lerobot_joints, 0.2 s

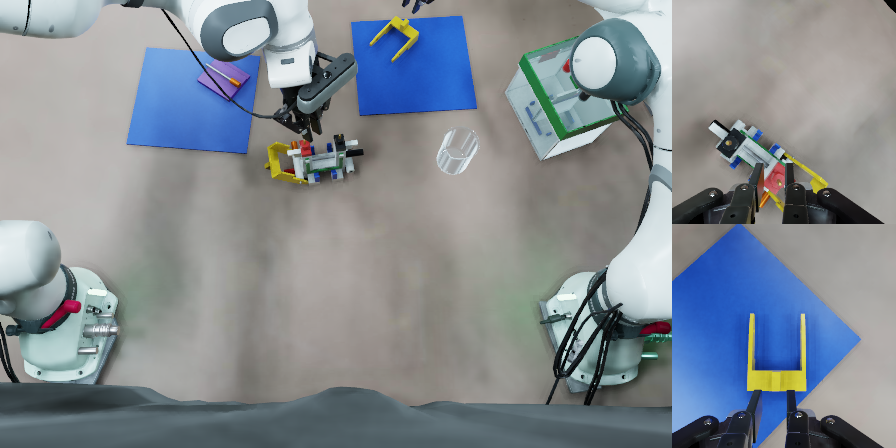R joints 13 56 20 -61 -3 110 -115, 658 -169 105, -18 16 -97, 65 76 0, 23. L joints 9 28 -66 -117 7 124 72, 297 43 197, -32 -14 -94, -73 67 15, 21. Camera -172 1 1146, 29 0 -96, 1 -100 1
{"right_j1.pos": 12.8, "right_j2.pos": 56.0, "right_j3.pos": 19.6, "right_j4.pos": -61.5, "right_j5.pos": -3.4, "right_j6.pos": 110.0, "right_j7.pos": -114.9, "right_grip.pos": 27, "left_j1.pos": 9.4, "left_j2.pos": 28.4, "left_j3.pos": -66.2, "left_j4.pos": -116.8, "left_j5.pos": 7.2, "left_j6.pos": 124.4, "left_j7.pos": 72.1, "left_grip.pos": 24}

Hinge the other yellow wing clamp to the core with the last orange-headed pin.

{"right_j1.pos": 12.8, "right_j2.pos": 56.0, "right_j3.pos": 19.6, "right_j4.pos": -61.5, "right_j5.pos": -3.4, "right_j6.pos": 110.0, "right_j7.pos": -114.9, "right_grip.pos": 27, "left_j1.pos": 3.4, "left_j2.pos": 30.5, "left_j3.pos": -63.6, "left_j4.pos": -112.9, "left_j5.pos": 15.3, "left_j6.pos": 122.8, "left_j7.pos": 77.9, "left_grip.pos": 24}
